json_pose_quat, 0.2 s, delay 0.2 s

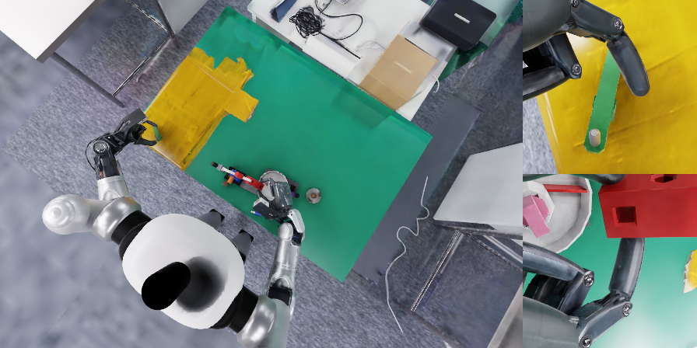R 354 -25 162, -15 84 -52, 95 27 17, 26, tips 73 130 60, 55 129 143, 33 96 74, 11 104 76, -12 113 68. L 272 479 103, 39 -65 -65, -72 -65 22, 68, tips 57 -115 107, 1 -156 154, -10 -96 73, -31 -98 75, -50 -97 68. Camera 291 -68 1117, 11 7 -99, 59 -80 1
{"right": {"position": [0.354, -0.025, 0.162], "rotation": [0.339, -0.491, -0.722, -0.351], "gripper": 0.026, "thumb": [0.073, 0.130, 0.060], "index": [0.055, 0.129, 0.143], "middle": [0.033, 0.096, 0.074], "ring": [0.011, 0.104, 0.076], "little": [-0.012, 0.113, 0.068]}, "left": {"position": [0.272, 0.479, 0.103], "rotation": [0.259, 0.848, -0.325, 0.330], "gripper": 0.068, "thumb": [0.057, -0.115, 0.107], "index": [0.001, -0.156, 0.154], "middle": [-0.010, -0.096, 0.073], "ring": [-0.031, -0.098, 0.075], "little": [-0.050, -0.097, 0.068]}}

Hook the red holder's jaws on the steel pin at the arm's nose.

{"right": {"gripper": 0.017, "thumb": [0.074, 0.130, 0.060]}, "left": {"position": [0.244, 0.492, 0.090], "rotation": [0.275, 0.862, -0.277, 0.323], "gripper": 0.072}}
